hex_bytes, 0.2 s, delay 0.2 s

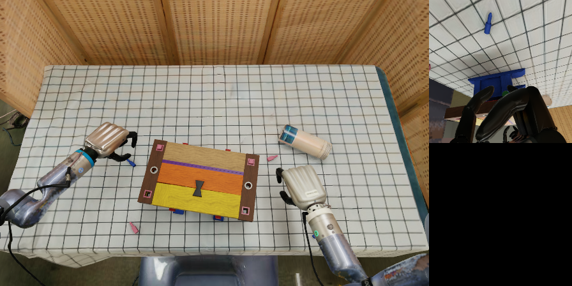R 180 700 149, -53 85 4, -18 -16 97, 21, tips -21 100 106, -40 120 134, -40 85 90, -52 87 72, -66 87 59. L -261 720 267, 55 82 -15, 37 -8 92, 22, tips 15 97 108, 39 117 135, 33 85 81, 45 87 64, 61 89 53. Camera 850, -1 93 38, 100 1 0

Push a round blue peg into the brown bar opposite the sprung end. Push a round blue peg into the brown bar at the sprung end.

7426DA81C83C685712BAC8008008008008008008008008008008008008008008008A47BE84185C9A688ABBB800800800800800800800800800800800800800800800
